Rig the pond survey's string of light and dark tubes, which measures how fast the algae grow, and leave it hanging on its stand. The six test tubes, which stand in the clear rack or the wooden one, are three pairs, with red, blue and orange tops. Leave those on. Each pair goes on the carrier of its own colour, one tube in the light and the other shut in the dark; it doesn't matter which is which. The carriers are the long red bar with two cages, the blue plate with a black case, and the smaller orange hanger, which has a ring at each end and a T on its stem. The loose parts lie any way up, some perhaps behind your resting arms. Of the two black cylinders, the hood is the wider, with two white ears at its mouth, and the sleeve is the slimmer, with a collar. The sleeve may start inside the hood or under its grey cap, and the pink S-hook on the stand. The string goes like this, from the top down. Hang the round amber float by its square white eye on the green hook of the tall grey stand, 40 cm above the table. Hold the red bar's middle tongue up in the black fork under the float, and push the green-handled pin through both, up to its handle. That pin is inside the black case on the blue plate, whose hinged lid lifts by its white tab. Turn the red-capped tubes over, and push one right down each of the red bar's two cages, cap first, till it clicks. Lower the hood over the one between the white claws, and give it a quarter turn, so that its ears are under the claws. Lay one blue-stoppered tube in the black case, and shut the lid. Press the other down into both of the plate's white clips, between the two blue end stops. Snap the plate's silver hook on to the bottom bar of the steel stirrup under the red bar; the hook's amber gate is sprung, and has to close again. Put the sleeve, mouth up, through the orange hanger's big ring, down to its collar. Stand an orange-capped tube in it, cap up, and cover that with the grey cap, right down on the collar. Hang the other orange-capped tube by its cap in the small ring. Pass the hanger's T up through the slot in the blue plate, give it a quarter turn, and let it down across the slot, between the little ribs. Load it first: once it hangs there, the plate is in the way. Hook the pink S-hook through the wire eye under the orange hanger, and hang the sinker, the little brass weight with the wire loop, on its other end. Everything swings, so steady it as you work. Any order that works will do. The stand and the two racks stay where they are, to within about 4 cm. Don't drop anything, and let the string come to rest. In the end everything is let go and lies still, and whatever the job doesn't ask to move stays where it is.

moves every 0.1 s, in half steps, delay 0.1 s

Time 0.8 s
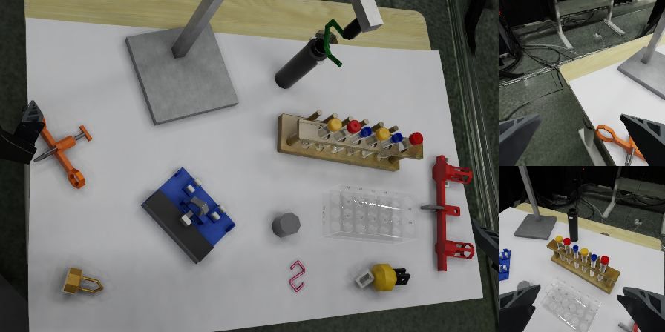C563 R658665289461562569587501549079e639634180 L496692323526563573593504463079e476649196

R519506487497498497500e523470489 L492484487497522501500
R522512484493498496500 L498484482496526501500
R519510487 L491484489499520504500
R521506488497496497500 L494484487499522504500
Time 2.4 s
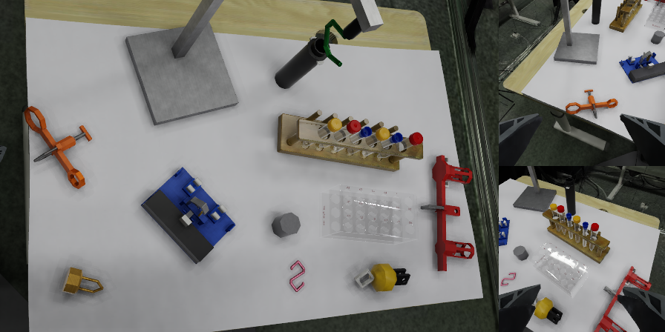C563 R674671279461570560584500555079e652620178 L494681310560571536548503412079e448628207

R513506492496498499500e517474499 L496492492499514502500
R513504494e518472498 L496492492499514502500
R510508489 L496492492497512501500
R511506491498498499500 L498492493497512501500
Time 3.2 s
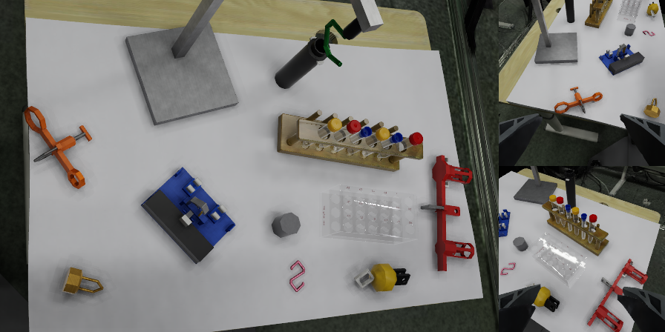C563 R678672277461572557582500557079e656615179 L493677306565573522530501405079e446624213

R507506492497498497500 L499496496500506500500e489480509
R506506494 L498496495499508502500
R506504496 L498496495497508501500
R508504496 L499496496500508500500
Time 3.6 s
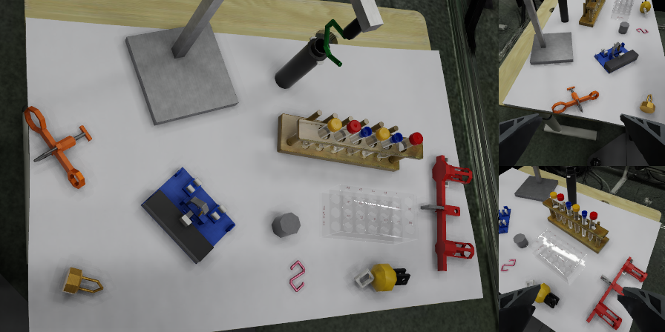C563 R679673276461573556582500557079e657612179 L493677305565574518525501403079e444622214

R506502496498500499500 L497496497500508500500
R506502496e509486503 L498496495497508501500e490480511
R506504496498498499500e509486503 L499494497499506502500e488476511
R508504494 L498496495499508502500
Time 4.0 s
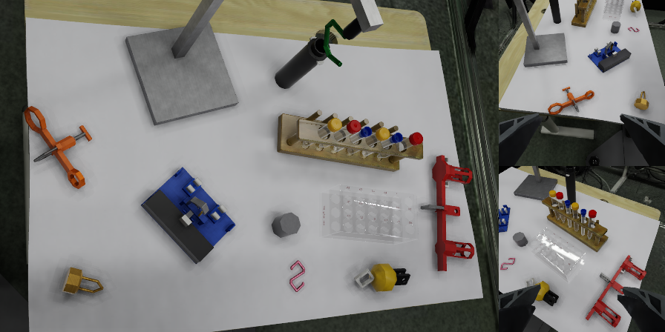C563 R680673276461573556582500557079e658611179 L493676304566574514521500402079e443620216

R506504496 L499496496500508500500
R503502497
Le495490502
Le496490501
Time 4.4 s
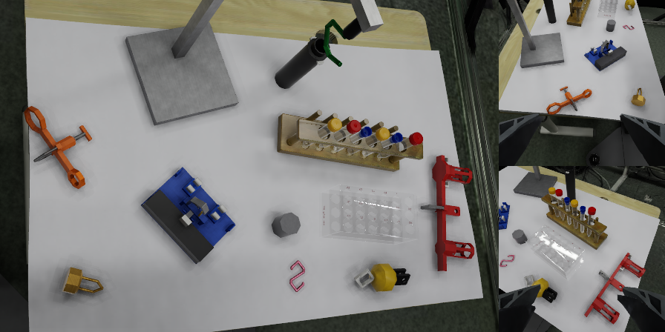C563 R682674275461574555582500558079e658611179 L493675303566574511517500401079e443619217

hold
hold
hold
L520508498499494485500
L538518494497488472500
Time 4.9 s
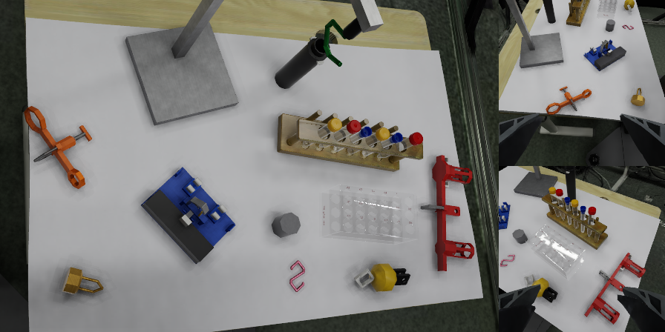C563 R682674275461574555582500558079e658610179 L493675303567573512517500401079e443618217

L544528488493484466500
L544526490493484464500
L546526490495486465493
L546526488493486466493
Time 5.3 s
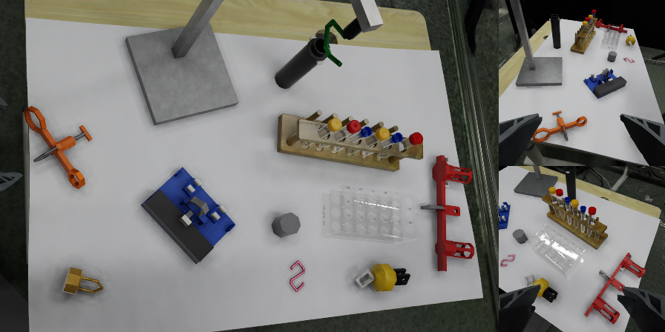C563 R682674275461574555582500558079e658610179 L503679302582555517526492404078e446624214

L553528488488484466486e524536485
L559532488484484467490
L565538484477486475484
L565538484473488480489
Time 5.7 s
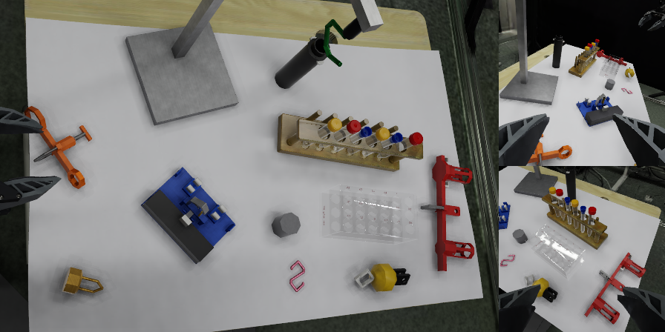C563 R681674275461574555582500558079e658610179 L514684300590537523533477409062e451632211

L544522488481494487493
L544524488479496495488
L554530491472494501489
L552520490477498500493
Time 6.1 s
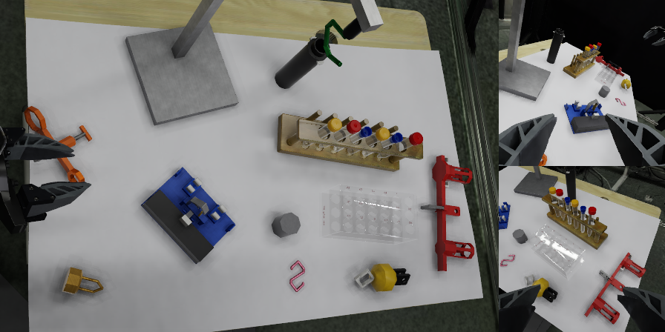C563 R681674275461574555582500558079e658610179 L522690299591534523536461415049e455636211

L552520490478500507489
L558528490475500517489
L546516488483502511494
L541512491486502516493
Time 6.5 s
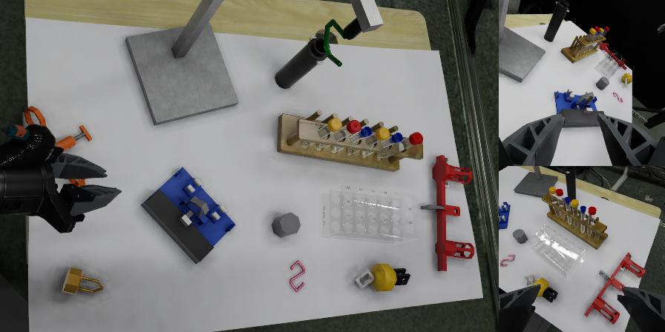C563 R681674275461574555582500558079e658610179 L534696296588545517541448425033e458640213

L545522492480502527494
L556518490483506530500
L551518492487506532500
L549516492489504532500
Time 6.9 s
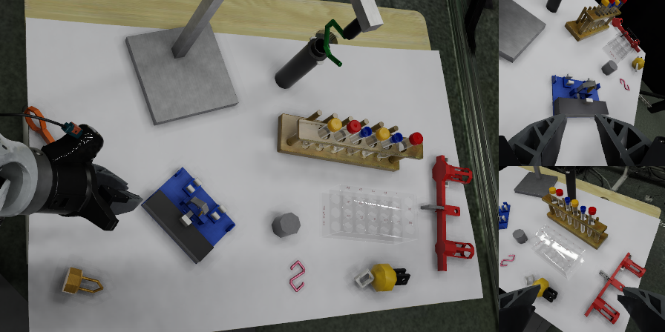C563 R681674275461574555581500558079e658610179 L542702294577563509551448432028e461642218

L549514492490504535500
L547514493494504536500
L543514491496508537500
L529524489498508544500e484432634
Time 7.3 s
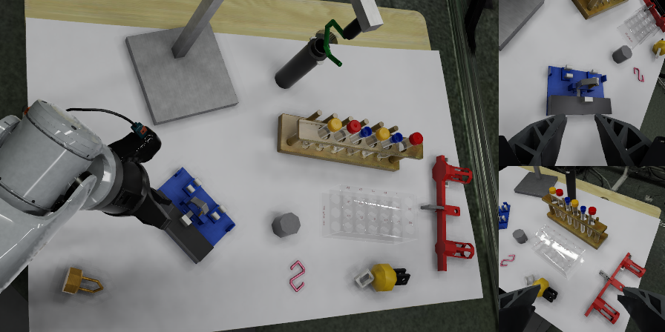C563 R681674275461574555581500558079e658610179 L551705293560580504562456435028e464642229

L529524489499508546500e515444628
L529522491499508546500e543462614
L530518493502510543500
L518510498502506524500
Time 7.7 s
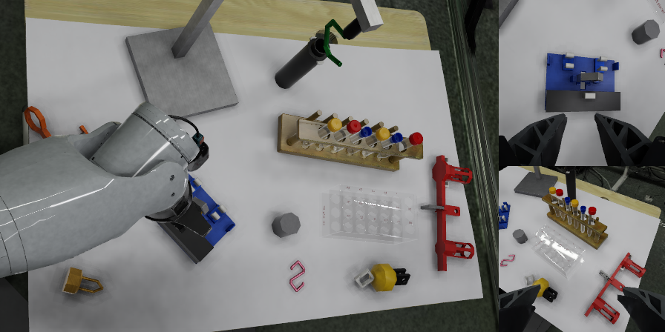C563 R681674275461574555581500558079e658610179 L556709291538593500570472434028e466633250

L518508496500504519500e539484547
L515512499500502523500e549480555
L521508501502506524500
L508506501501502515500
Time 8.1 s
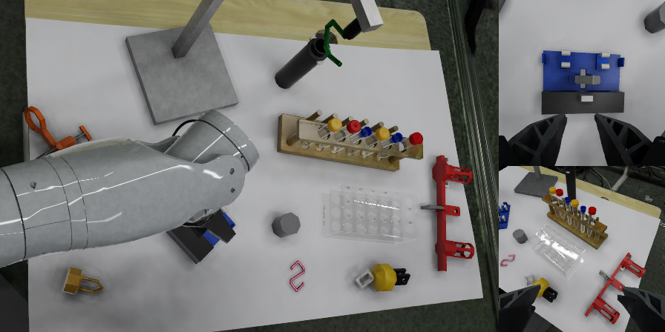C563 R681674275461574555581500558079e658610179 L560711291520598500572485432028e476631261

L511504499501502511500e526474534
L511506499500502513500e534466543
L509504503503504516500
L510506501501502515500
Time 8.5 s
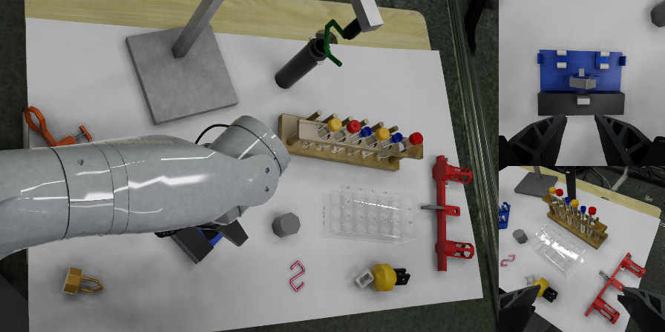C563 R681674275461574555581500558079e658610179 L563712290508600500572494431028e484627269

L513508498501502515500e550474534
L508504501501502509500e531474526
L499500504
hold
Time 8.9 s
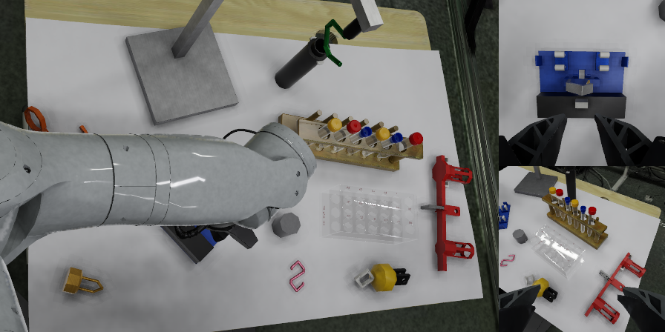C563 R681674275461574555581500558079e658610179 L564713290500600500572500430028e491623274

hold
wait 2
L503520499
L503538499
L501550496e522502503
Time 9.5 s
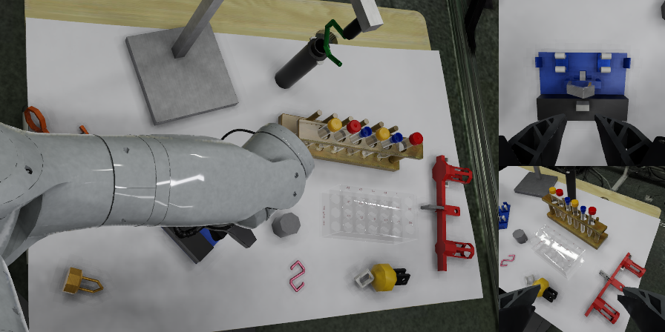C563 R681674275461574555581500558079e658610179 L565714291500600501572500430028e492624273

L501550496e526496509
L496528505
L497510503
hold
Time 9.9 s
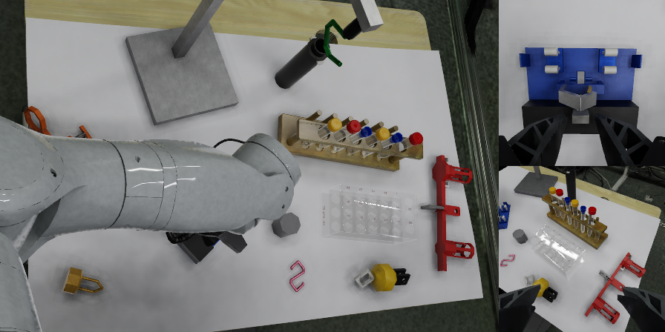C563 R681674275461574555581500558079e658610179 L565723290500600500572500430028e495624274

hold
L502500501499500502480
L502500501499500502480
L499500502500500500490
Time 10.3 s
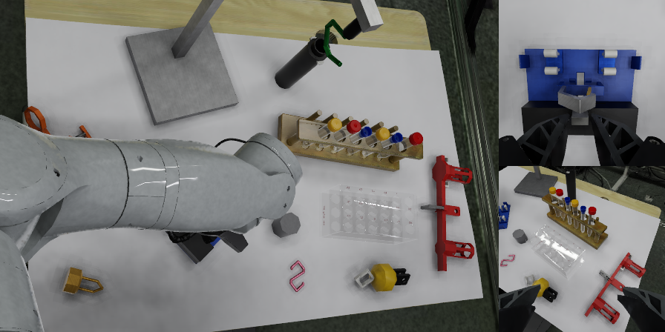C563 R681674275461574555581500558079e658610179 L565723290500600500572500430017e496624274

L497500501500500500493
L497500501500500500493
L497500501500500500493
L496496499511500491490
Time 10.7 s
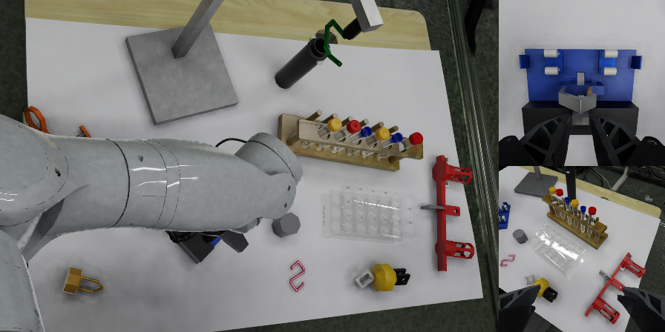C563 R681674275461574555581500558079e658610179 L565723290500600500572500430016e494624274

L495494496521500482490
L494494485521502475490
L495496484521502475490
L495496484520500477490
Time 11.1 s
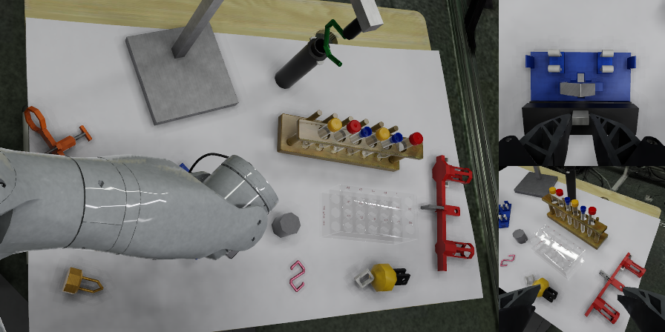C563 R681674275461574555581500558079e658610179 L564722291513598515572501430016e485625271

L495496484520500477490
L493496483521502475490
L493498483520502477490
L491500482520500477490
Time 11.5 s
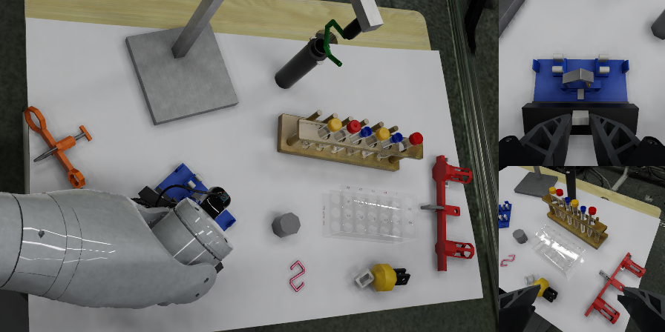C563 R681674275461574555581500558079e658610179 L563721290528592529572501430016e475625265

L493500483522500478490
L491502482522500478490
L493502483520500477490
L493504485510500489490
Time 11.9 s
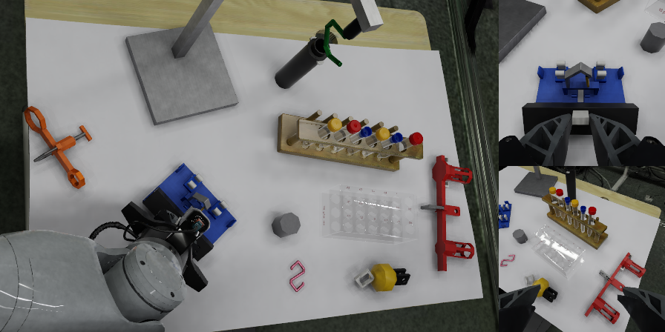C563 R681674275461574555581500558079e658610179 L562720288544577546572501430016e467627258

L495504490
L500500500500500500514
L500500500500500500511
L500500500500500500508
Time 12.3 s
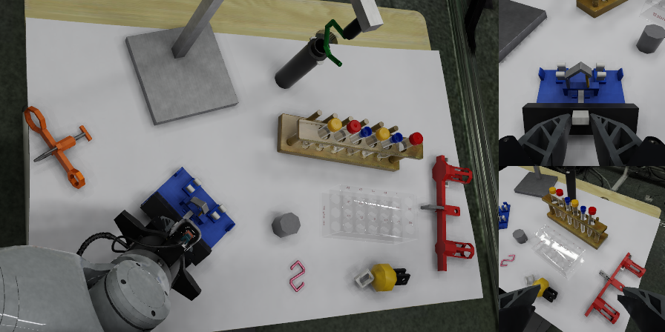C563 R681674275461574555581500558079e658610179 L561720286546575548572501430018e465627256

hold
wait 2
L500500500488500511500
L500500500475500523500
L508490509475500525500
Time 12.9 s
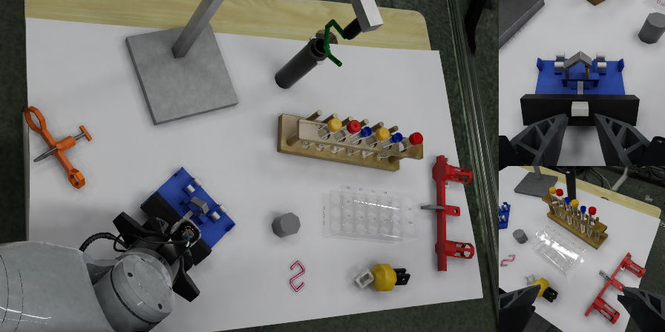C563 R681674275461574555581500558079e658610179 L560722285541581542572500430026e467627258

L507490511476500526500e531500526
L505494510476500526500e538504526
L507494511475500525500
L505494510475500525500
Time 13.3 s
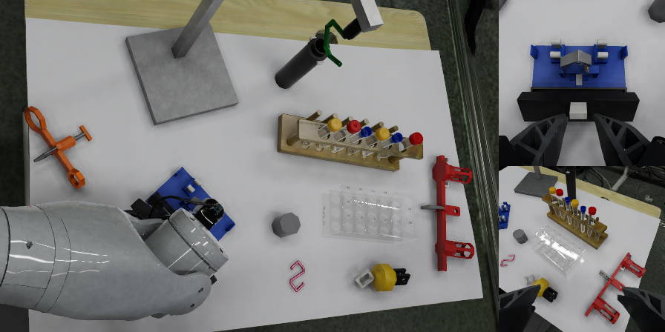C563 R681674275461574555581500558079e658610179 L560721285526593526572500430026e472626263

L504494514476498526500
L502496511474500527500
L502496511474500527500
L501496515488498517500
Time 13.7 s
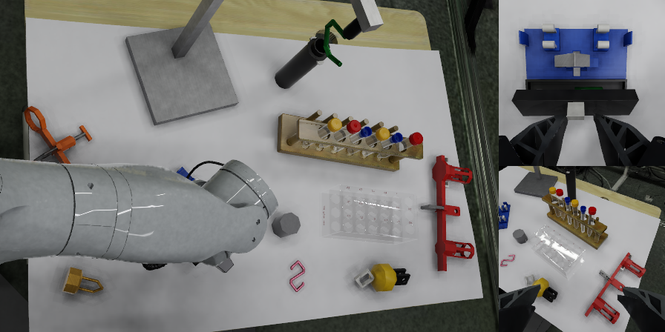C563 R681674275461574555581500558079e658610179 L561721284507600505571499430026e484626270

L502498513e517490512
hold
hold
L500500500500500500482
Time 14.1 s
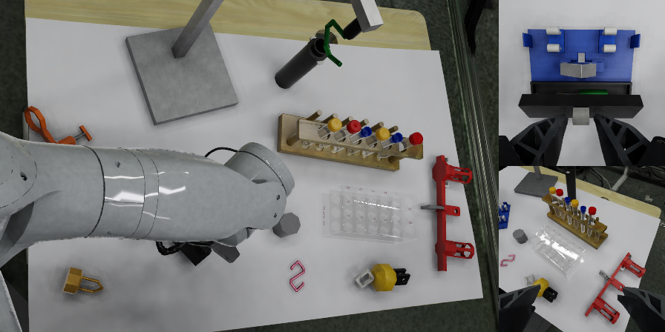C563 R681674275461574555581500558079e658610179 L561721286499600500572501430026e490624273

L500500500500500500482
L500500500500500500490
L500500500500500500493
L500500500500500500493
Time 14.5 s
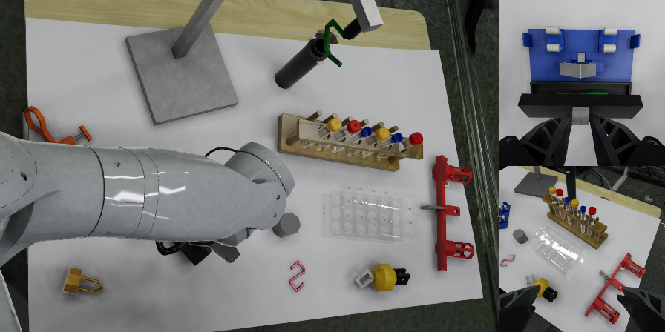C563 R681674275461574555581500558079e658610179 L561721286499600500572500430016e490624273

L500500500500500500493
L499500497510500489490
L496500494522500478490
L489502482524502474490
L493502478522502474490
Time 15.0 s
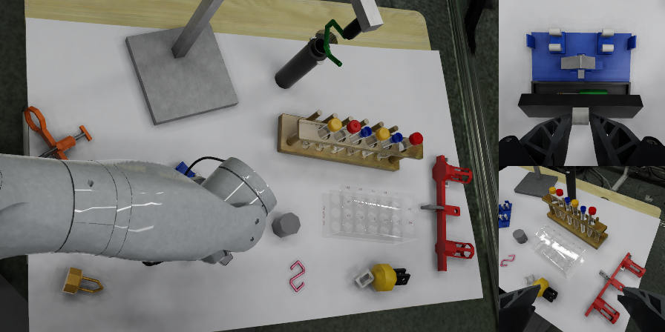C563 R681674275461574555581500558079e658610179 L560721287509599512572501431016e483625269

L492502480523500476490
L492504480523500476490
L493506478524502474490
L492508480523502476490
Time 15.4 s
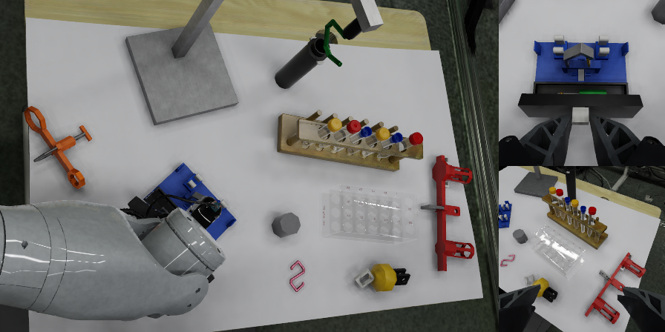C563 R681674275461574555581500558079e658610179 L559721285528591530572501430016e471626262

L491508482521500475490
L491508484523500476490
L489512483523500476490
L491514484523500476490
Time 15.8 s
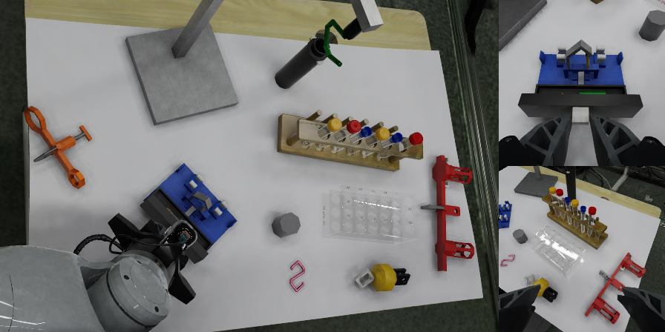C563 R681674275461574555581500558079e658610179 L558721284542579544572501430016e464627255

L488514485522500478490
L488516485522500478490
L489516488523500476490
L489518488523500476490
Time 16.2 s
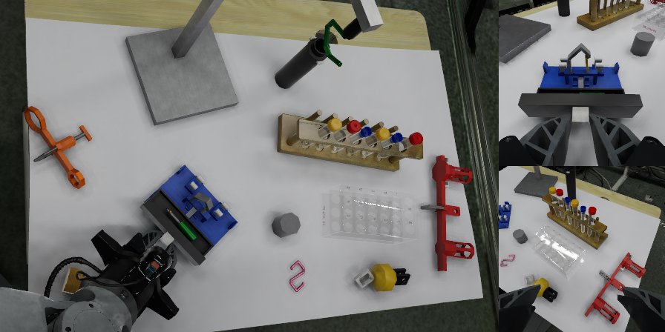C563 R681674275461574555581500558079e658610179 L557722282557558558572500430016e461631248

L492514491513500487490e503524472
L496510494e499512483
L499500502500498500514
L499500502502500501511
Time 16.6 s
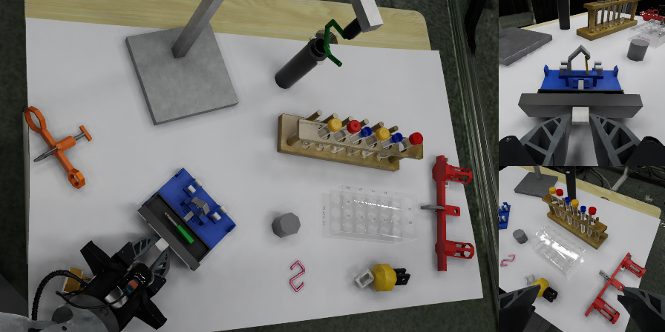C563 R681674275461574555581500558079e658610179 L556724281561549562571500430016e462634244

L500500500502500501508
hold
hold
hold
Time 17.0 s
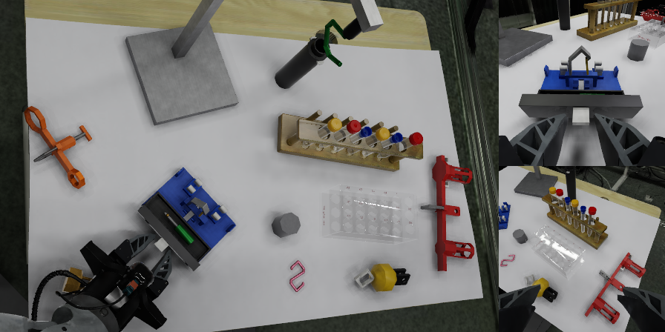C563 R681674275461574555581500558079e658610179 L556724281561549562571500430026e461634243

L484462484
L468426470
L478446478
L496480492
hold
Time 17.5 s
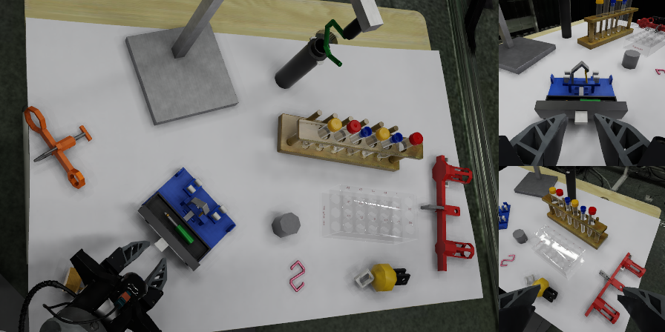C563 R681674275461574555581500558079e658610179 L552715277561549563571500430026e455629241

hold
hold
R493510502497496497500e505500504
R477536507492484493500e512504515
R454566512487470487500e519508530
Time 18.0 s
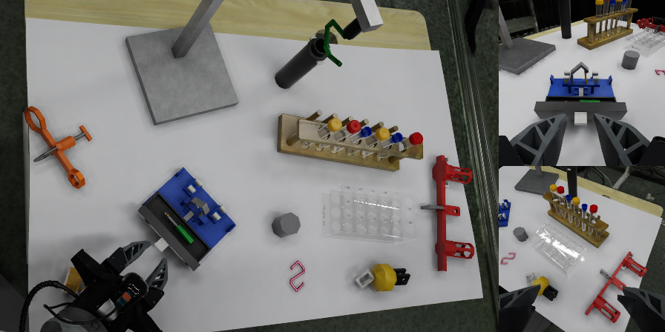C563 R681676275461576552580500560079e659611180 L552715277561548563571500430026e455629241

R434590513485456482500e526512543
R421602509484446478500e529512550
R418604504486436474500e531510559
R424598495486432474500e532506562
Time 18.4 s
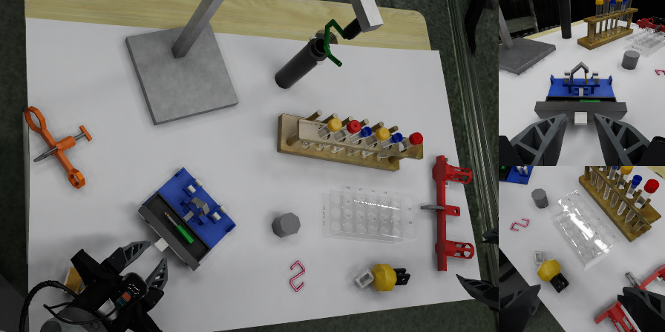C563 R669695276460587530556497583079e664612189 L552715277561549563571500430026e455628241

R434586488488430475500e529502563
R448570484489434475500e525500557
R463556483493442478500e519496549
R475540485497454484500e515496537
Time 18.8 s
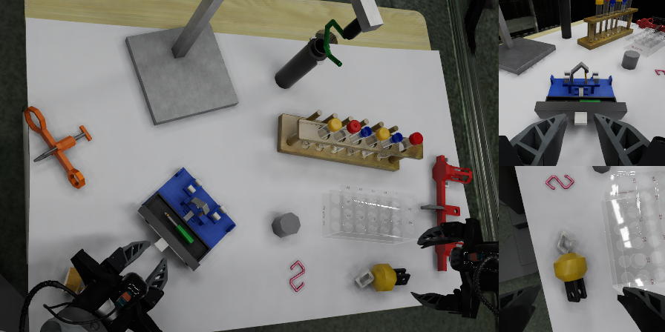C563 R658712272470595504511499599079e669613200 L552715277561549563571500430026e455628241

R484522490497472490500e507496522
R491508497499490497500e503500510
hold
hold
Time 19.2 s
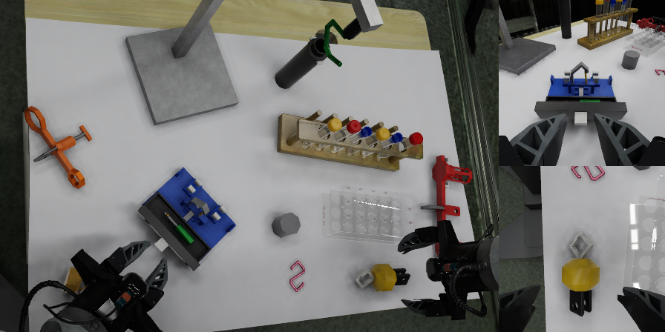C563 R655716270475597498494501600079e671612204 L552715277561549563571500430026e455628241

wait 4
R498508499500500500489
R496516501500500500489
R492522499500500500487
R492526499500500500492
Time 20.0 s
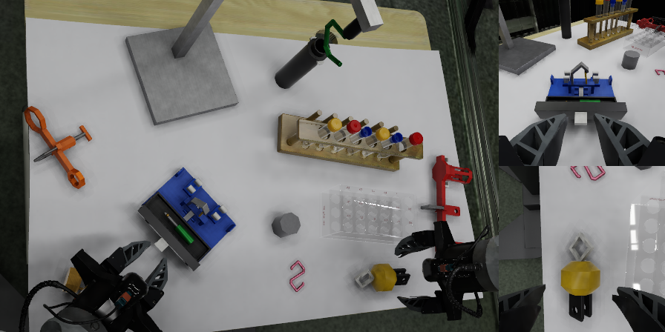C563 R655717270475597498494500600070e671613205 L552715277561549563571500430026e455628241

R494520500
R494520500
R493524502
R492528499
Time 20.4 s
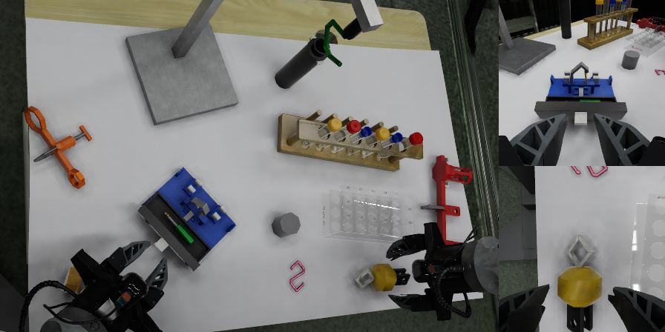C563 R653722270475597498494500600062e670615206 L552715277561549563571500430026e455628241

R494520500
R494520500
R493524502
R496518501
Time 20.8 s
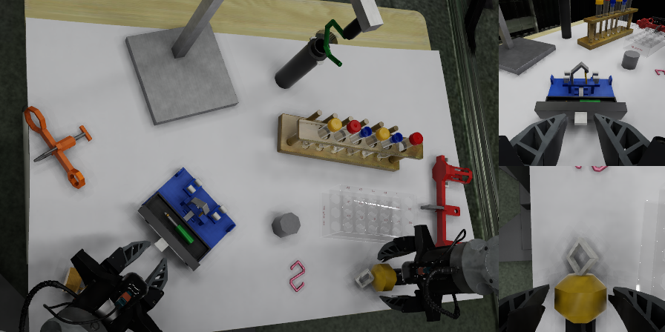C563 R652727270475597498494500600062e669618207 L552715277561549563571500430026e455628241

R497506501
hold
hold
R499500502500500500460
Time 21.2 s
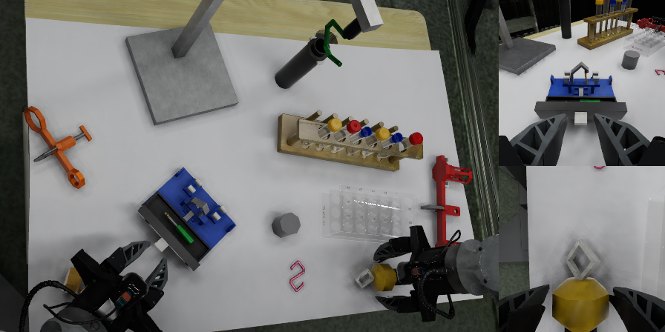C563 R651728270475597498494500600062e669619207 L552715277561549563571500430026e455628241

R499500502500500500460
R500500500500500500460
R500500500500500500460
R500500500500500500460
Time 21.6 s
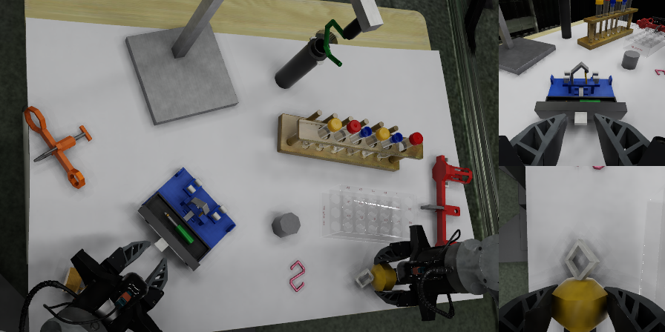C563 R651728270475597498494500600046e669619208 L552715277561549563571500430026e455628241

R500500500500500500460
R500488500
R500476500
R503470499
